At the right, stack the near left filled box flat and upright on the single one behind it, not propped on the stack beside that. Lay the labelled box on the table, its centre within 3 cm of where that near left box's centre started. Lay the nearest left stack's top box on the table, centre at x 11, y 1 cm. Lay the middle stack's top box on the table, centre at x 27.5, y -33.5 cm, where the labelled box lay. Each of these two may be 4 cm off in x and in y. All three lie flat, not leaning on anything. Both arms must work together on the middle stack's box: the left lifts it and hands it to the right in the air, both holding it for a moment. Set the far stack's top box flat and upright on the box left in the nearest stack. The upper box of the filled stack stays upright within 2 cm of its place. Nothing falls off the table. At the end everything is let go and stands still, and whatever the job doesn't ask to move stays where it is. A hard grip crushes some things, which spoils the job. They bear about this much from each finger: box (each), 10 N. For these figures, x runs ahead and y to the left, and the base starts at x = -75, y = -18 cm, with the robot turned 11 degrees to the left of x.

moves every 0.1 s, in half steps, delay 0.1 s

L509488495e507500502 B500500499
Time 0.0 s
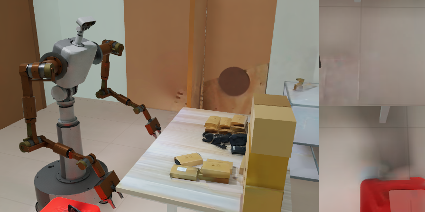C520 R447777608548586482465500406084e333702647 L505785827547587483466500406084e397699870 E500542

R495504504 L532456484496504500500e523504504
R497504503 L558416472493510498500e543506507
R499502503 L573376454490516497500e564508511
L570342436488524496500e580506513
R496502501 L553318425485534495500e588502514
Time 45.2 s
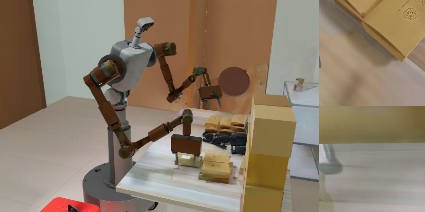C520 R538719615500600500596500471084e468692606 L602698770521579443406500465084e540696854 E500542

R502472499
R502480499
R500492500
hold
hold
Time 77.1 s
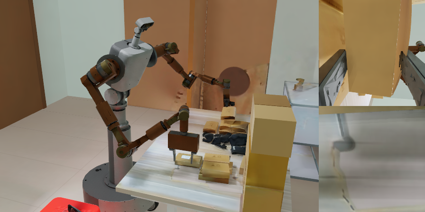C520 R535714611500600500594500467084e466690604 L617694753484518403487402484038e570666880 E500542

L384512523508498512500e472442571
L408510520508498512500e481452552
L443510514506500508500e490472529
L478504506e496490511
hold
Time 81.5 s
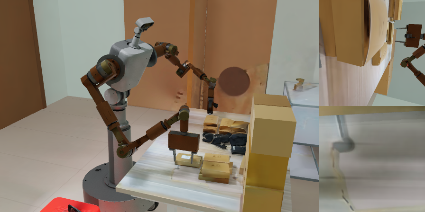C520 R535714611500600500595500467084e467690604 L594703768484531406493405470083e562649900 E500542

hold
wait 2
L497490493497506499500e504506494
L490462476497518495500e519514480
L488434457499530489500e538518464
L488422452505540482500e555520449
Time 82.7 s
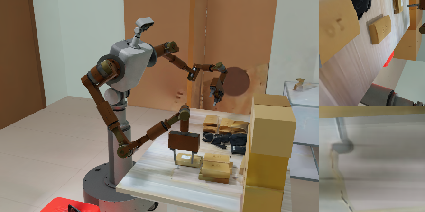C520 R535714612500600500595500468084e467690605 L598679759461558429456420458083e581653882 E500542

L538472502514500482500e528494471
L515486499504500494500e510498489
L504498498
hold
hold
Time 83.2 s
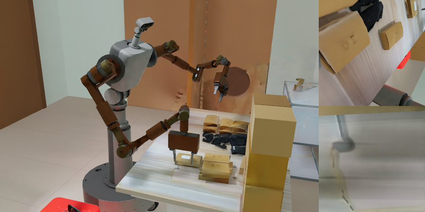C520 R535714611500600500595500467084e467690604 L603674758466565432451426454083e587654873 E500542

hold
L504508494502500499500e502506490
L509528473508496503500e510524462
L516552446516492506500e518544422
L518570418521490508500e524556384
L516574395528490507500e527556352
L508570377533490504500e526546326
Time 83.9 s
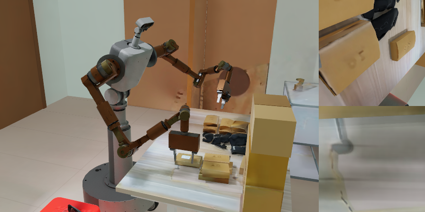C520 R535714612500600500595500468084e467690605 L608690743468575442459434437083e590662852 E500542

L503558366537488498500e520530313
L494540361537488494500e509514310
L488518373532488489500e501498325
L483504391527490487500e493488350
L487496417520492486500e489484385
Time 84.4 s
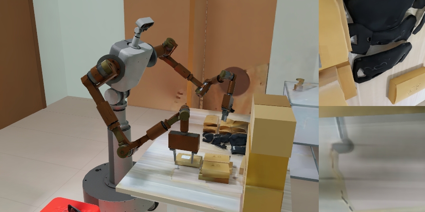C520 R535714612500600500595500468084e467690605 L607699713478591464465458416083e593667812 E500542

L492492451511496490500e492488433
L493496481e497496475
L498498496
hold
hold
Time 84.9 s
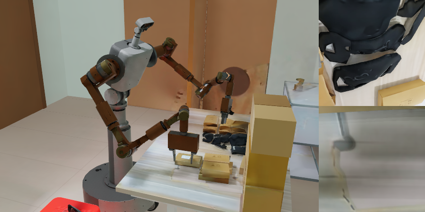C520 R534714611500600500594500467084e466690604 L605699703484594471464467413083e592665797 E500542

hold
L500514500
L498526501
L499528503
L499524503
L498526501
L498528501
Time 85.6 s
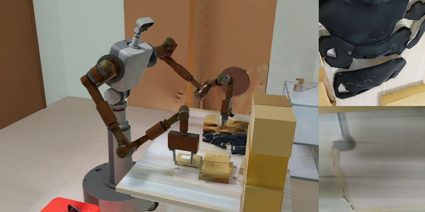C520 R534714611500600500594500467084e466690604 L605704703484594470465466412083e591667799 E500542

L499530503
L501520502
L502510508
L504508513
L508506521
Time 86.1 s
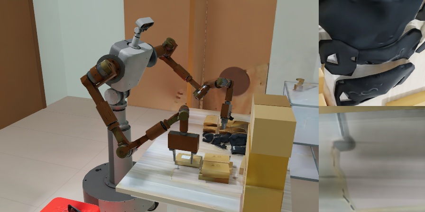C520 R534714611500600500594500467084e466690604 L605709705484594471465467412083e590669801 E500542

L509502522
L509502522
L507502514
L499494498
L494484487
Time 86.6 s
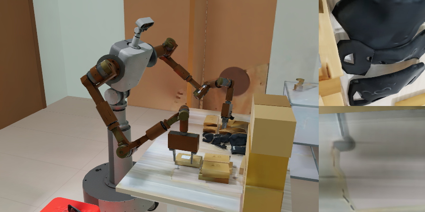C520 R534714611500600500594500467084e466690604 L607710709484594471465467412083e590669804 E500542

L497478493
L499474498
L500472500
L500472500
L500474500
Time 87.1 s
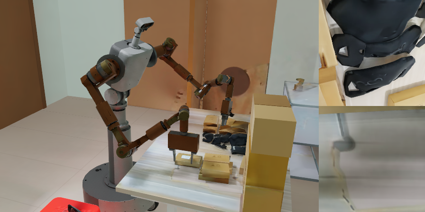C520 R535714611500600500594500467084e466690604 L606703708484594471465467412083e592667802 E500542

L502482499
L502492499
hold
hold
hold
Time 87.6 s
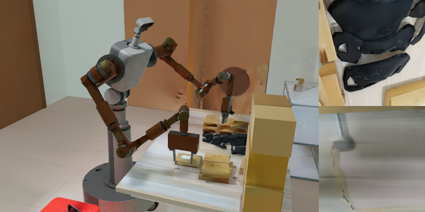C520 R535714611500600500594500467084e466690604 L607700707484594471465467412083e593666805 E500542

L508502512498500501500e503502516
L530500543489502505500e514500560
L557490586478506509500e523496616
L579474622470506506500e523486662
L591452645463506498500e517470690
L586430654462506490500e505452698
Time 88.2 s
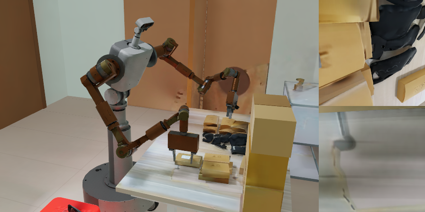C520 R534714611500600500594500467084e466690604 L622693731478585451460447425084e596661832 E500542

L582412654465504484500e494434688
L564404636471502481500e485428661
L543414602478502482500e482434622
L525446561489502487500e487456571
L511480523e494482525
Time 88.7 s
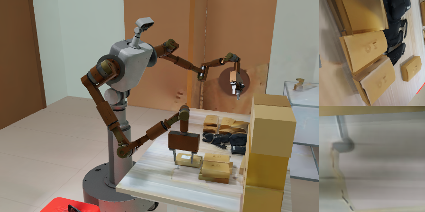C520 R535714612500600500595500468084e467690604 L636671762488572432449437441084e594648869 E500542

L502498504
hold
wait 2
L491516491493500508500e490516498
L471552472476502525500e471556490
L453594458458498542500e441596484
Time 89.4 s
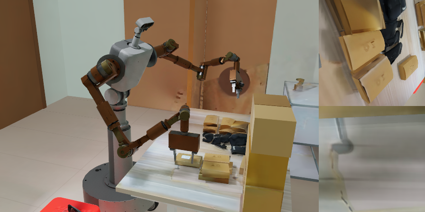C520 R535714612500600500595500468084e467690605 L634674759483565426453428448084e588653871 E500542

L451622462447486552500e411618485
L459632484450474553500e391616490
L469626504460468546500e391596495
L481586511476476529500e424558499
L490538507493490512500e469522500
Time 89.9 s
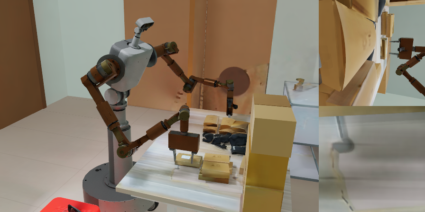C520 R535714612500600500595500468084e467690604 L624705755481523404496403478084e570675868 E500542

L498506501
hold
hold
hold
L500508491
L502516481
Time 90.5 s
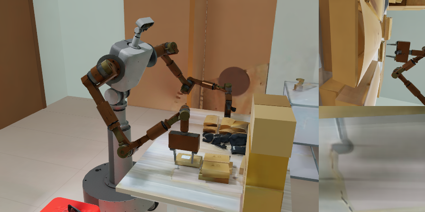C520 R535714612500600500595500468084e467690605 L624706755483522404497402478084e566678868 E500542

L500516478
L500516476498502501500
L500512482
L498502481
L495500476
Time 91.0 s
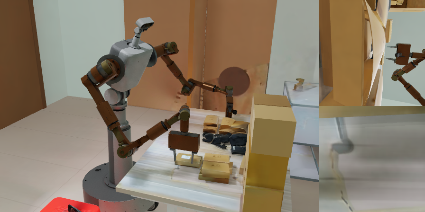C520 R535714612500600500595500468084e467690605 L625709750482521404497402479084e567680863 E500542

L496500478
L497500484
L497500488
L498500492
L499500494
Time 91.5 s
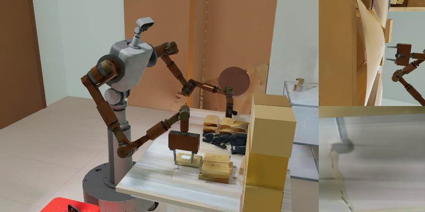C520 R535714612500600500595500468084e467690605 L624709746482521404497402480084e568681861 E500542

hold
hold
L500500500500500500495
L500500500500500500495
L500500500500500500495
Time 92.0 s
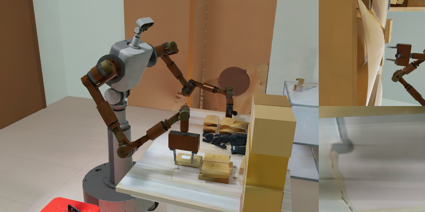C520 R535714612500600500595500468084e467690605 L624709745482521404497402480080e568681861 E500542

L500500500500500500495
L500500500500500500495
L500500500500500500495
L500500500500500500495
L500502500500500500495
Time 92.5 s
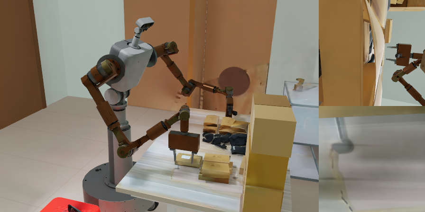C520 R535714612500600500595500468084e467690605 L624709745482521404497402480071e568681861 E500542

L500502500500500500495
L500500500500500500495
L500500500500500500495
L500502500500500500495
L500500500500500500495
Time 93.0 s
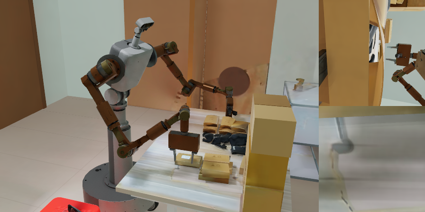C520 R535714612500600500595500468084e467690605 L624709745482521404497402480063e568681861 E500542

L499500498500500500495
L500502500500500500495
L500500500500500500495
L499500498500500500495
L500500500500500500495
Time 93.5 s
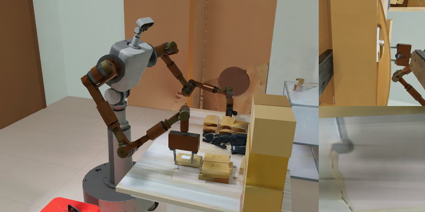C520 R535714612500600500595500468084e467690605 L624709745482521404497402480055e568681861 E500542

L500500500500500500495
L500500500500500500495
L500500500500500500495
L500500500500500500495
L500500500500500500495
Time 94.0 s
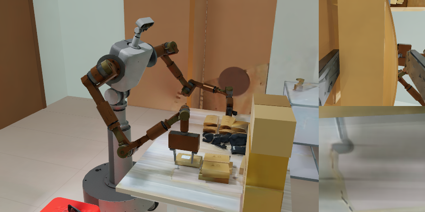C520 R535714612500600500595500468084e467690605 L624709745482521404497402480046e568681861 E500542

L500500500500500500495
L500500500500500500495
L500502500500500500495
hold
hold
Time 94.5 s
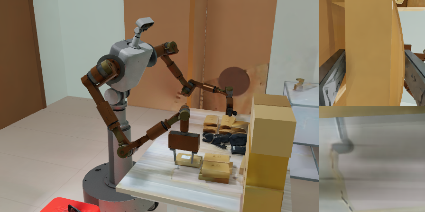C520 R535714612500600500595500468084e467690605 L624709745482521404497402480038e568681861 E500542

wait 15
L500498500
L500496500
L501490502500500500495
L501484502500500500495
L502478504500500500495
L502474504500500500495
L504472503500500500495
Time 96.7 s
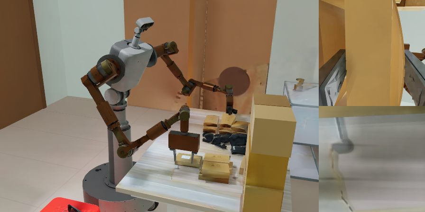C520 R535714612500600500595500468084e467690605 L624704745482521404496402480037e568679863 E500542

L504472505500500500509
L503472505
L502472504
L502476504
L501488502
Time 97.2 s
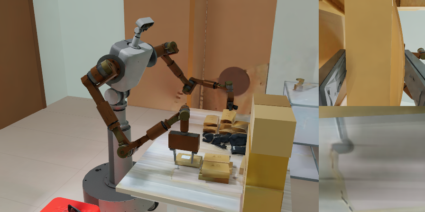C520 R535714612500600500595500468084e467690605 L624697746482521404496402479037e569677865 E500542

hold
hold
hold
R503492507502502499500e504500503
R508470525508512494500e510498511
R510444544515522486500e514500520
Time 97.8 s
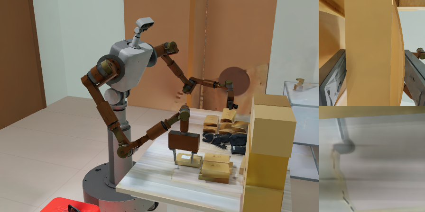C520 R535712614502600502593499463084e468690606 L624697746482521404496402480037e570677866 E500542

R510424557522528481500e518500529
R506412564526532481500e523498533
R502408564527534483500e525496534
R496412557525532483500e525496534
R491424546524528486500e520496533
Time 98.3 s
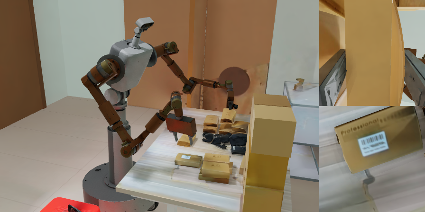C520 R536691628520596520579496438084e472690613 L624697746482521404496402480037e570677866 E500542

R490442534520520491500e516496524
R492466520511512495500e511498513
R497488508504504498500e503500505
hold
hold
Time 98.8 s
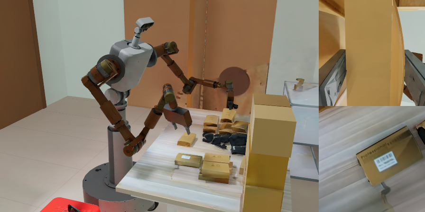C520 R535681635529591528570500428084e476689617 L624697746482521404496402480037e570677865 E500542

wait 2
L497500490e505500496
L488500461501504502500e513502481
L475498425502508504500e525504459
L461492390500510504500e533504440
L444486365502512504500e541502423
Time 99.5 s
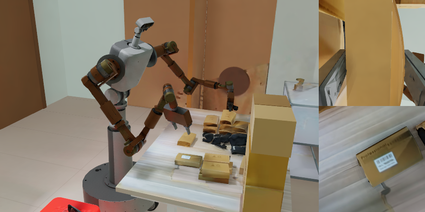C520 R535681635529591528570500428084e476689617 L620696733478521405498402479037e575677857 E500542

L428480344504516503500e549496408
L412476334504518503500e552488395
L399472329504518500500e554480386
L388470334505520496500e551470380
L382466346505520493500e548460377
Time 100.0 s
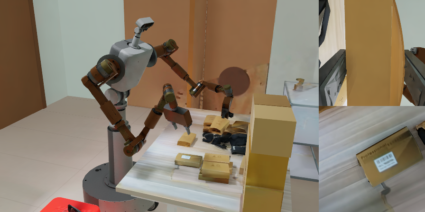C520 R535681635529591528570500428084e476689617 L596690689463525411496403475037e587672831 E500542

L375468358505520491500e542454378
L379470376506518488500e537446383
L386476395506516488500e531442392
L398482416505516487500e525440404
L412492436505512487500e517446419
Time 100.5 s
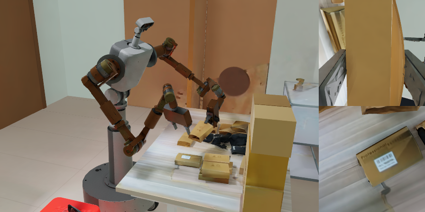C520 R535681635529591528570500428084e476689617 L565685658452534419483406471037e596660803 E500542

L432492451503510488500e511454435
L452496465502508490500e506464453
L472500483502504495500e504478471
L490500494e502492490
hold
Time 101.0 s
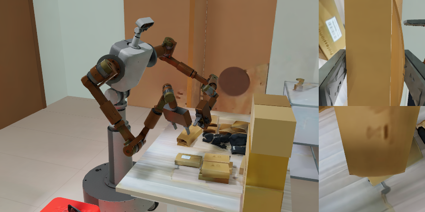C520 R534681634529591528570500428084e475689617 L553684650450539423475408470037e598652790 E500542

hold
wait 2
R506508499
R512514501499498498500
R512516503
R511514504
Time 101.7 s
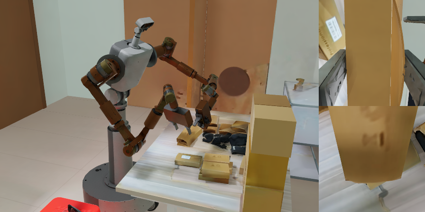C520 R537682635531591528570499429084e475689617 L553684650450539423475408470037e598652790 E500542

R507510501
R504510503
R504512503
R504512503
R502512504
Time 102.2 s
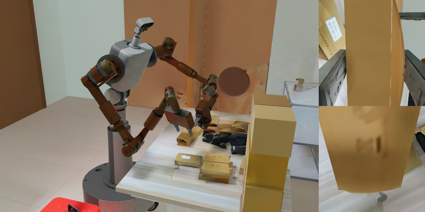C520 R538685635531591528570498429084e473690618 L553684650450539423475408470037e598652790 E500542

R502510504
R502508504e491502491
R503508501e493502490
R503508501
R501506502
